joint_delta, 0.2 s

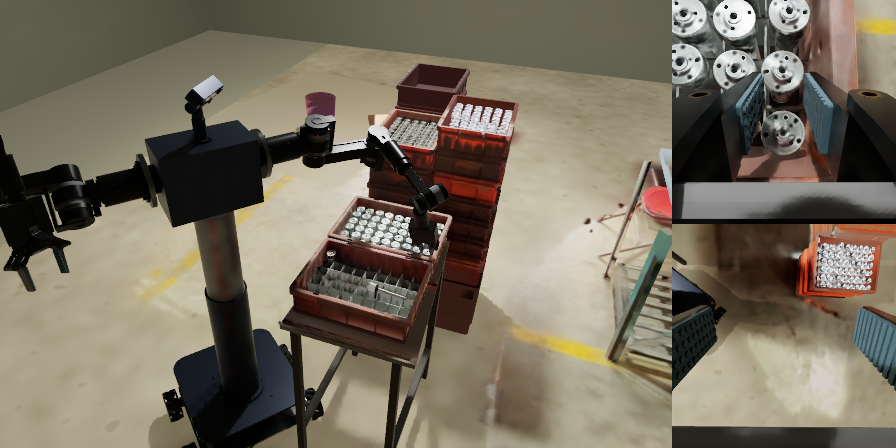R joints 53 -1 -108 102 122 -19, 354 -490 478, 32 2 -95, 61 -77 19, 84. L joints 11 8 -89 114 -99 44, 342 704 117, -28 41 -87, 79 61 4, 28. Torso joints 351. Base. Head 45 42. Camera 1498 -351 1279, -72 41 -56, 50 87 0

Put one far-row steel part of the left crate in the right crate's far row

L501501502500501500501 B500500500 E499500
